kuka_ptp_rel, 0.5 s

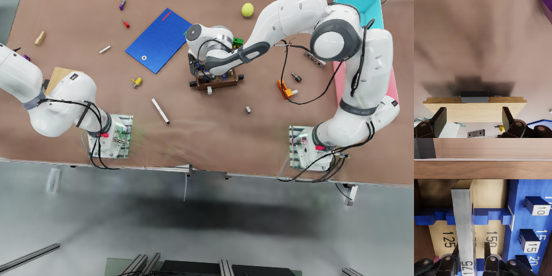R joints 33 44 33 -96 -40 115 -16, 335 -9 33, 8 -28 -96, 98 21 2, 28. L joints 62 35 6 -99 -14 89 -9, 224 920 86, -10 -70 -71, 99 -13 0, 73. Camera -246 9 1035, 22 1 -98, 6 -100 0

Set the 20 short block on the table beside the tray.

R: PTP_REL {A1 0.07, A2 -0.04, A3 -0.07, A4 -0.05, A5 0.03, A6 0.06, A7 0.01}
R: GRIP(27.7)
L: PTP_REL {A1 0.00, A2 0.00, A3 0.00, A4 0.00, A5 0.00, A6 0.05, A7 0.00}
L: GRIP(73.9)
